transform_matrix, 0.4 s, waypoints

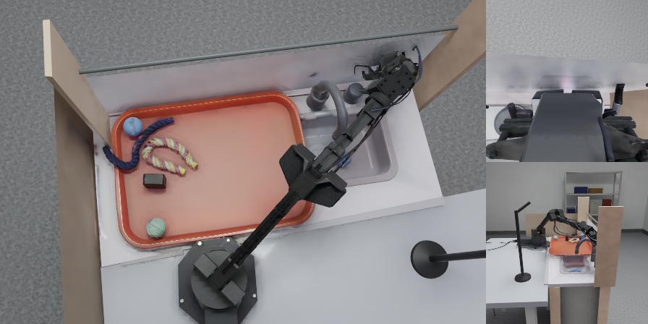R 413 -378 137, 53 -19 -83, 8 -96 27, 0. Camera 0 1 947, 26 -7 -96, -7 -100 5
matrix: 0.847 0.079 0.526 0.413 0.207 -0.960 -0.190 -0.378 0.490 0.269 -0.829 0.137; gripper: 0.000

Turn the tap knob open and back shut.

matrix: 0.848 0.093 0.522 0.414 0.215 -0.960 -0.179 -0.378 0.485 0.264 -0.834 0.120
